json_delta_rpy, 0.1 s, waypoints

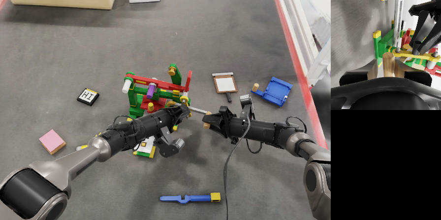R 458 -153 83, 37 84 -40, 8 40 91, 27. L 466 -73 123, 58 -71 -40, -11 -56 82, 17. Camera 22 -23 795, 56 0 -83, 1 -100 0

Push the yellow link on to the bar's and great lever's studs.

{"right": {"position": {"x": -6.0, "y": -7.0, "z": 7.2}, "rotation": {"roll": -0.1, "pitch": -0.1, "yaw": 0.2}, "grip": 0.40}, "left": {"position": {"x": -5.8, "y": -1.8, "z": 2.0}, "rotation": {"roll": 0.2, "pitch": 0.2, "yaw": 0.7}, "grip": 0.15}}
